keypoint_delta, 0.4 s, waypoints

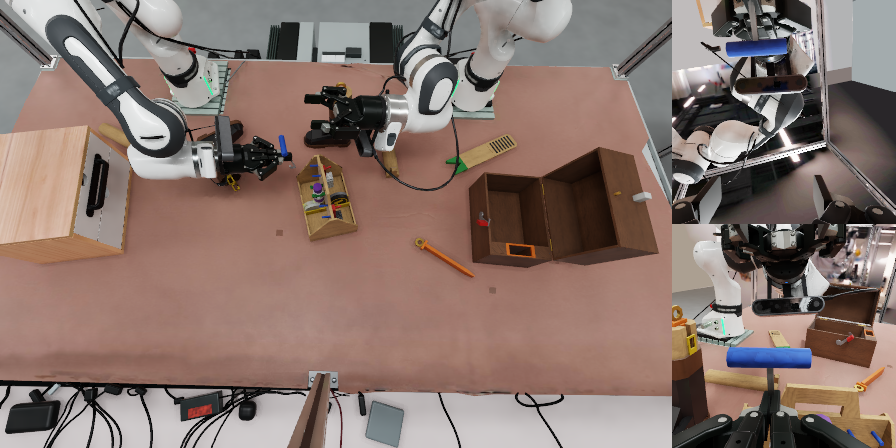R -131 687 425, 95 25 20, 23 -7 -97, 5. L -60 534 446, -95 -26 -18, 22 -13 -97, 78. Camera 936, 0 95 32, 100 0 0

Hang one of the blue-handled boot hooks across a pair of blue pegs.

R505562501472563495470566504 L499499501499502505502499496
